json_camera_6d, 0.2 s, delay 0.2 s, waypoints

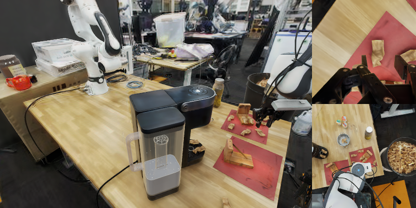R 530 105 764, 3 87 49, -100 4 0, 49. Camera 542, -2 -87 -50
{"arm": {"position": [0.530, 0.105, 0.764], "rotation": [0.019, 0.495, -0.869, -0.999, 0.037, -0.001], "gripper": 0.049}}

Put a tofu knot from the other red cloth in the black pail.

{"arm": {"position": [0.530, 0.115, 0.770], "rotation": [0.017, 0.493, -0.870, -0.999, 0.032, -0.002], "gripper": 0.048}}
